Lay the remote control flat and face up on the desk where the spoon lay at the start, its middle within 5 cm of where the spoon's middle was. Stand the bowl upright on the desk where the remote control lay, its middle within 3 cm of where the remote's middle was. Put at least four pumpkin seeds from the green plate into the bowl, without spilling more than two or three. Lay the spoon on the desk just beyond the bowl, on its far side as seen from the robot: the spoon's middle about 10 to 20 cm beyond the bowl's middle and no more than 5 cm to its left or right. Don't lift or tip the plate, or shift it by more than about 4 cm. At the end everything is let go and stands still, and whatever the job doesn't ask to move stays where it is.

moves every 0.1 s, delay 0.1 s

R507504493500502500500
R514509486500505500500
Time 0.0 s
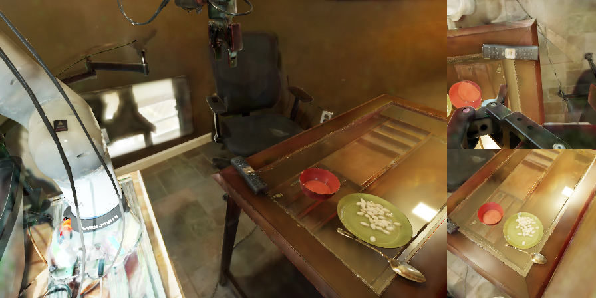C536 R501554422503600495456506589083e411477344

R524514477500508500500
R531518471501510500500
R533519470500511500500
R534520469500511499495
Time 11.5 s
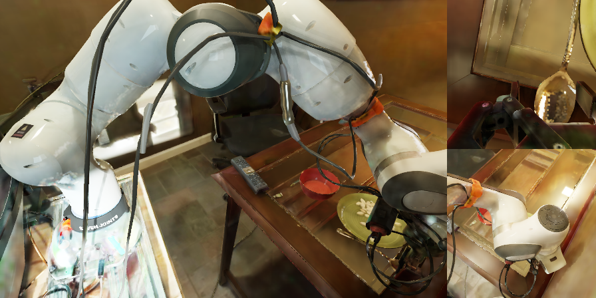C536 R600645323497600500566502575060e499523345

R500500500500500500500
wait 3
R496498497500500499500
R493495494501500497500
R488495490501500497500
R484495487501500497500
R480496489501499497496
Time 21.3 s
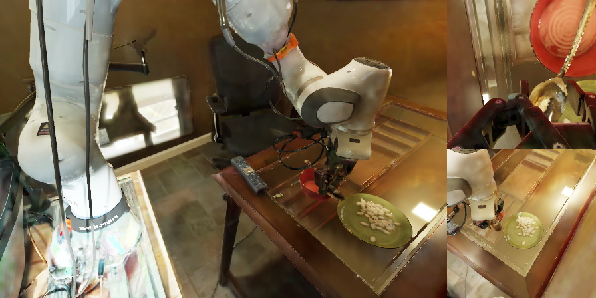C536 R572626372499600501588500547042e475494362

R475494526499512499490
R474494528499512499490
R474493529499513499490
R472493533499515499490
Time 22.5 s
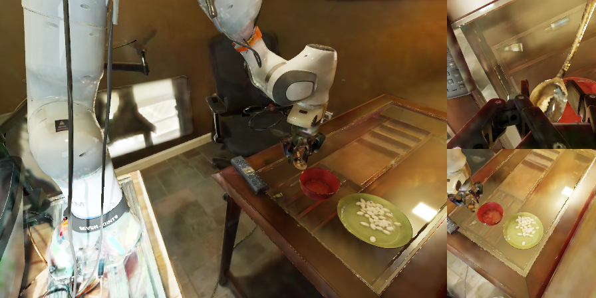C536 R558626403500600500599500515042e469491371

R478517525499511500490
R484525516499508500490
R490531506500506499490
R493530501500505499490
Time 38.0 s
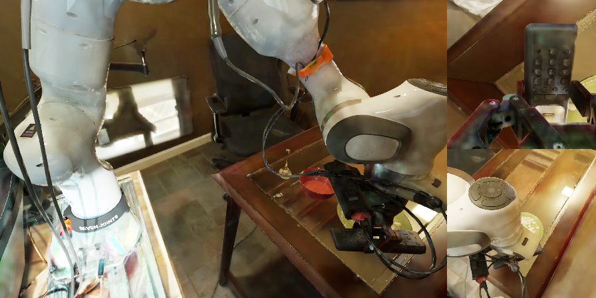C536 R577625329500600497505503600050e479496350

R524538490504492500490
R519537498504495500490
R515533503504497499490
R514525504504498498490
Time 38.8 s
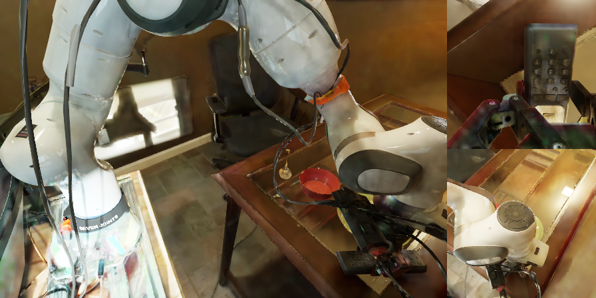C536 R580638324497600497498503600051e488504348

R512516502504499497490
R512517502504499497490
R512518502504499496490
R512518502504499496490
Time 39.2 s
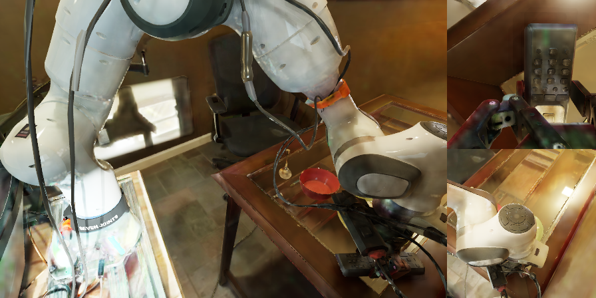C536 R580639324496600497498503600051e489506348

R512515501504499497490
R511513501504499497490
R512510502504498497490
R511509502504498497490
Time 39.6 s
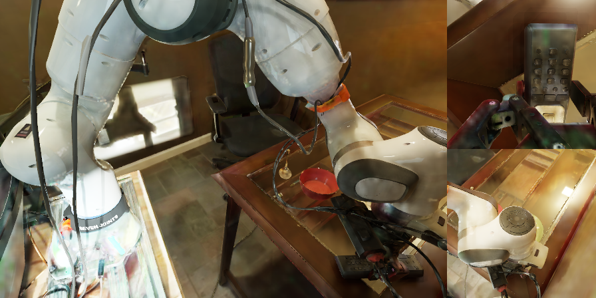C536 R580642324497600497498503600051e490507347

R511509502504499497514
R511509502504499497513
R509508501503499497513
R506507500501499498509
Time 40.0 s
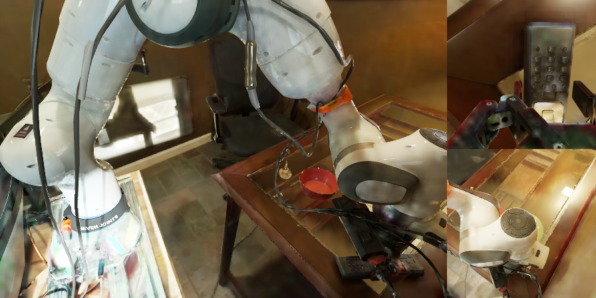C536 R582642325498600499498501600059e490508347

R503505500
R501503501
hold
hold
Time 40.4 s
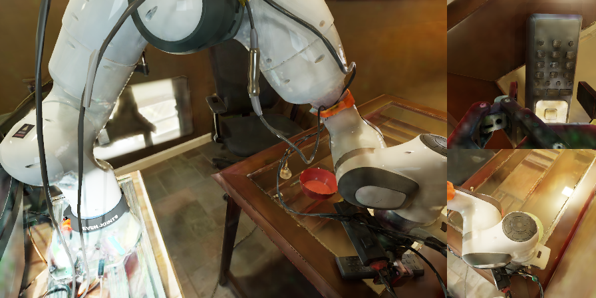C536 R583644324500600500497500600064e491509346

R499498500
R499498500
R498499500
R498499500
R498499500
R498499500
R498499500
R498499500
R498499500
R498499500
R498499500
R498499500
R498499500
R498499500
R498499500
R498499500
R498499500
R499499500
R499498500
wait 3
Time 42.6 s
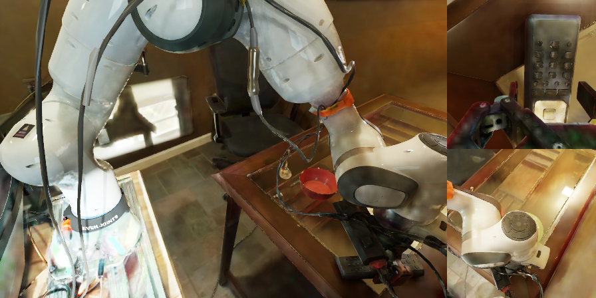C536 R583644325500600500497500600064e491509346

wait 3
R500491500
R500480500
R503463504500496500500
R504450509500493501500
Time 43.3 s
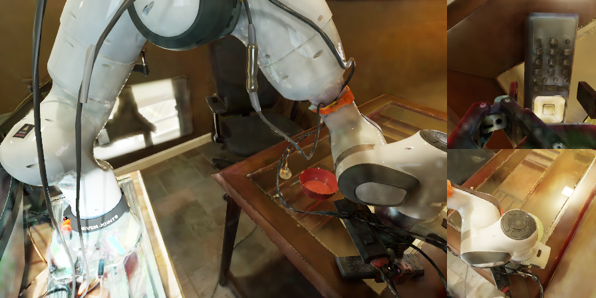C536 R584641325501600500497500600064e490507347

R507454518500485502500
R511463523500478502500
R515480526500474503505
R518492528500472503505
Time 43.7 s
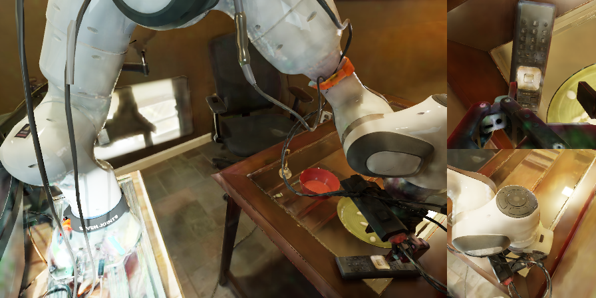C536 R587628330502600501484500599064e486502348

R521500527499471503507
R524503526499471502500
R527505525499471502500
R528506525499471502500
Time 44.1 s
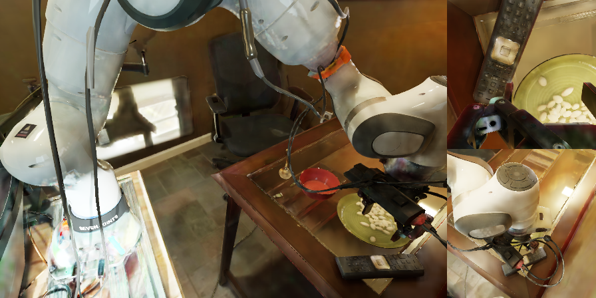C536 R591625340502600501459500591072e486502349

R529506525499471502500
R530506525499471502500
R530506524499472502506
R528506521499475502506
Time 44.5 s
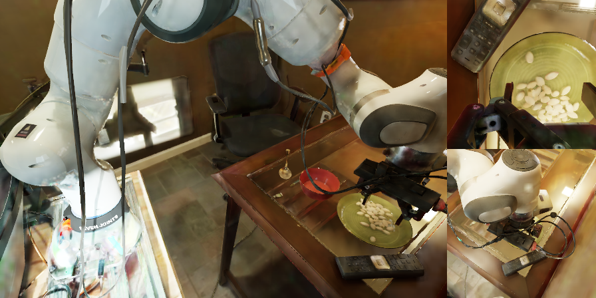C536 R596625349501600501436500576072e489506351

R525506515499479502505
R522506511499482502500
R520506509499485502500
R518505507499487502500
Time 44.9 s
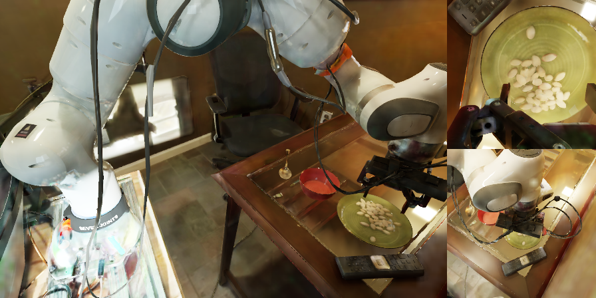C536 R601625355501600501422500563078e492509352

R516505506499488502500
R515505505499489502500
R514505504499490502500
R514505504499490502500
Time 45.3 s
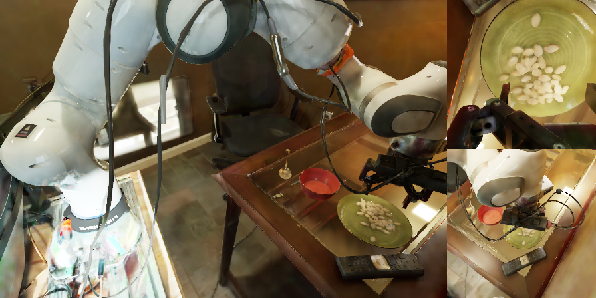C536 R603625358501600501416500555078e493512352

R514505504499491501500
R512505501499493501500
R510505499499495502500
R508505497499496502500
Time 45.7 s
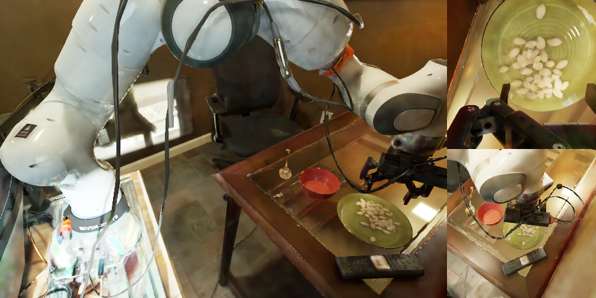C536 R605625360501600501413500550078e494513353

R508505497499497502500
R508505497499497501500
R508505497499497501500
R508504497
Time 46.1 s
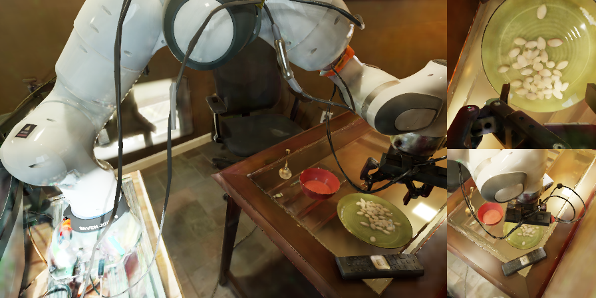C536 R605626360500600500413500548078e495514353

R508501498
R507498498
R504496499
R502497499
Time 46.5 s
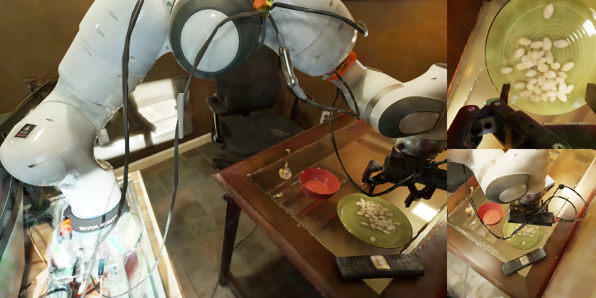C536 R607627359499600500412500547078e496516352

R499498500
hold
R498500501
R498500501
R498500500
R498500500
R498500500
R498500500
R498500500
R498500500
R498500500
R498500500
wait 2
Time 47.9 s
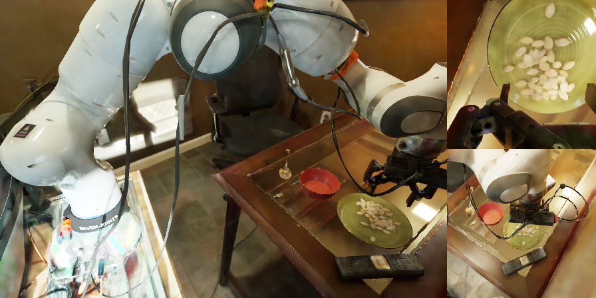C536 R607627359499600500412499547078e496517352

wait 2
R499507495
R499516490
R500527486
R502533484
R505535485
R506530488
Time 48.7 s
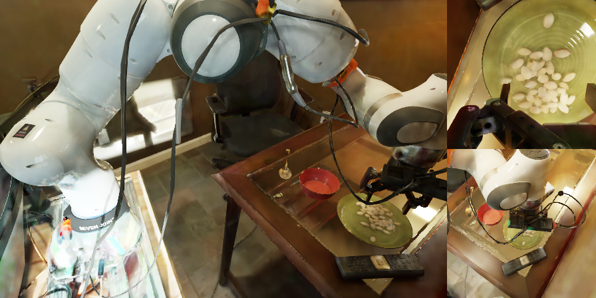C536 R605632357498600500412498548078e497518351

R508526492
R508521495
R509518497
R509517497
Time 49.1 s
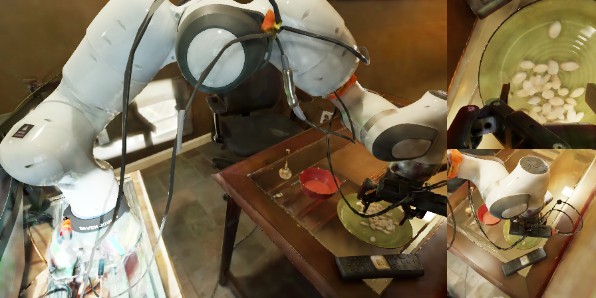C536 R604639355498600500412498548078e499521350

R509514497
R509514497
R510514497
R510515497
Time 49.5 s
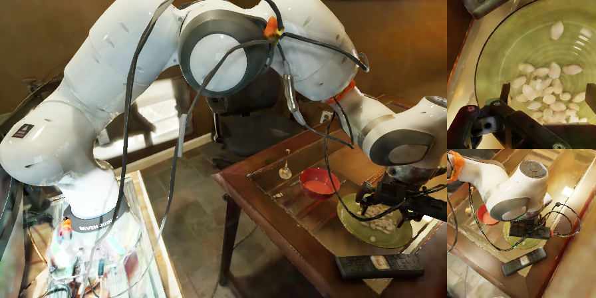C536 R604642355498600500412498548078e499522350

R510514497
R510511497
R511508497
R511506497
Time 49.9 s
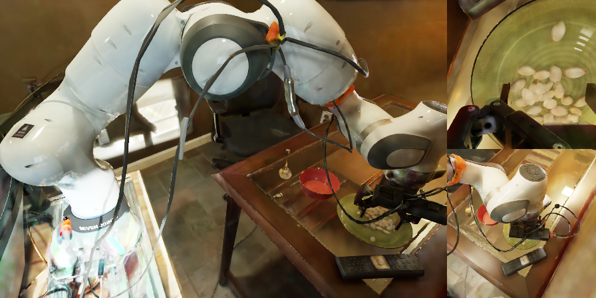C536 R604644355498600500412498548078e500523350

R511506497
R511506497
R510505497
R508504498
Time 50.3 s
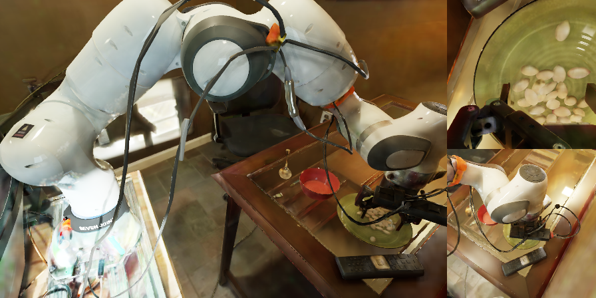C536 R605645354499600500412499547078e500524350

R505503499
R503501500
hold
hold
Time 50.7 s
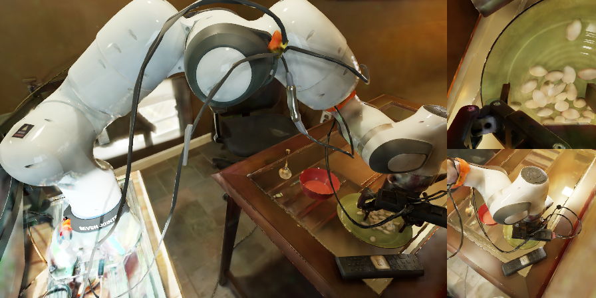C536 R607646354500600500412500547078e501526350

R499499501
R498499501
R498499501
R498499501
R498499501
R498499501
R498499501
R498499501
R498499501
R498499501
R498499501
R498499501
R498499501
R498499501
R498498501
R498499501
R498499501501501501491
R498499501501501501491
R498499501501501501483
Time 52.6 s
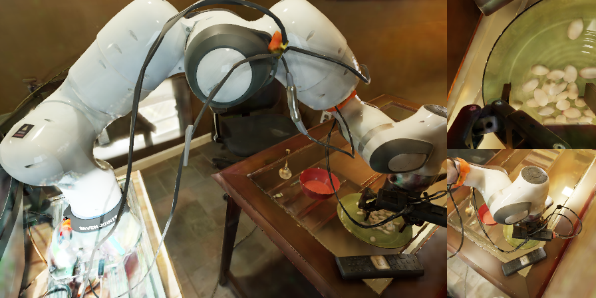C536 R607646354500600500412500547072e501526350

R499500500501501501490
R499500500501501500482
R499500500500500500490
R499500500500500500481
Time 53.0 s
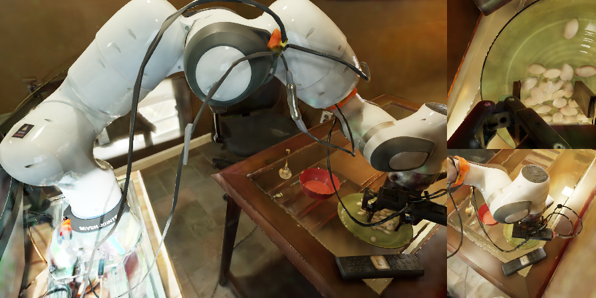C536 R607645354499600500412500547057e501525350

R498501499500500501490
R498501499500500501482
R499502499500500500491
R499502499500500500483
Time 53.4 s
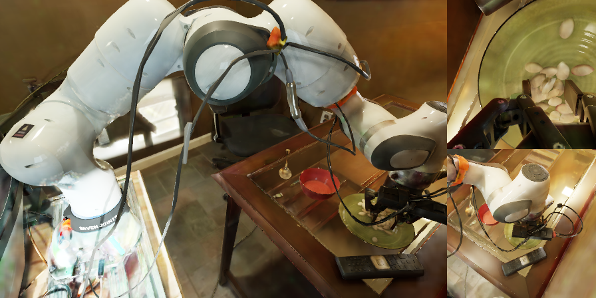C536 R607644354499600500412500547034e501525350

R499504499500500500491
R499504499500500500485
R498504499500500500492
R498504499500500500480
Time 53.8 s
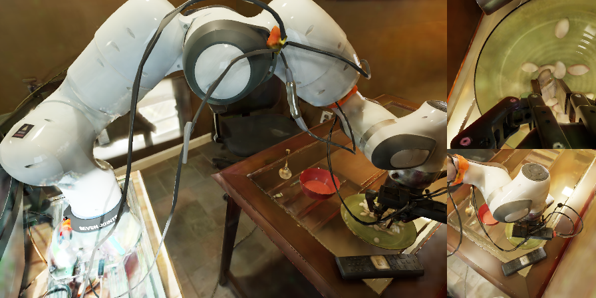C536 R607644354500600500412500547017e500525350

R498504499500500500486
R498505499500500500488
R498506499500500501490
R498506499500500501491
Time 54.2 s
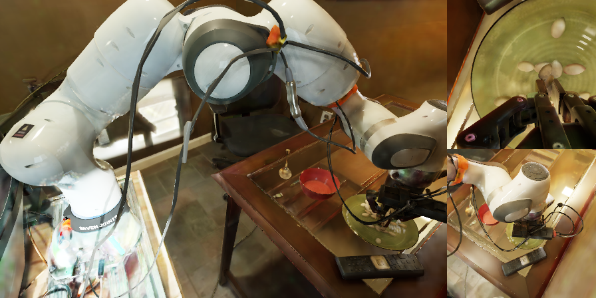C536 R607643354500600500412500547008e500524350

R498508499500500501492
R498511499
R498514499
R500500500
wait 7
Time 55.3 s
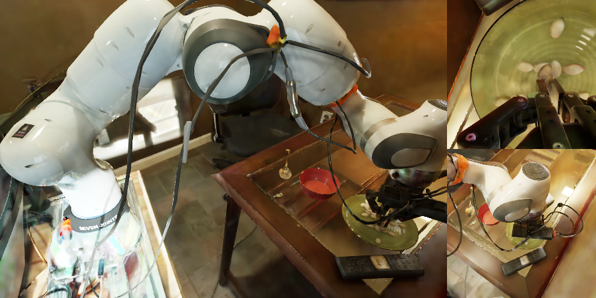C536 R607643354499600500412499547008e500524350

hold
R502501500
R502501500
R502501500
R502501500
R502501500
R502501500
R502501500
R502501500
R502501500
hold
